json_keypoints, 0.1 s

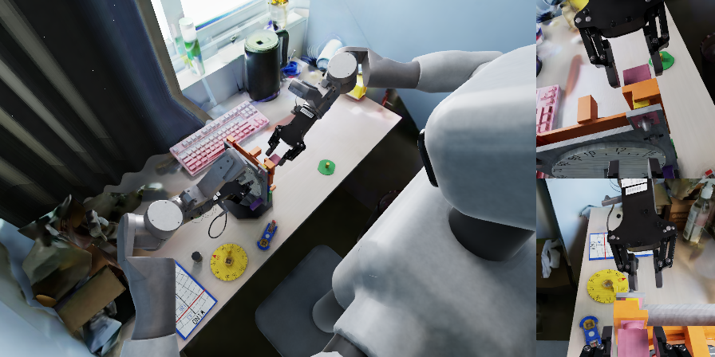R 367 -41 240, -2 88 -48, 100 2 -1, 35. L 385 49 211, 8 -85 -51, -96 6 -26, 25. Camera 91 256 798, 37 -36 -85, -69 -72 0
{"right": {"points": [369.3, -146.7, 297.7, 339.0, -41.8, 240.7, 394.3, -40.7, 240.2]}, "left": {"points": [374.7, 151.4, 273.2, 363.1, 50.4, 205.6, 406.5, 47.5, 217.4]}}

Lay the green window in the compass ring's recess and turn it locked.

{"right": {"points": [370.1, -148.3, 302.9, 340.4, -43.4, 245.7, 395.3, -42.3, 245.5]}, "left": {"points": [375.8, 154.3, 272.9, 363.9, 53.7, 204.5, 408.3, 50.9, 216.5]}}
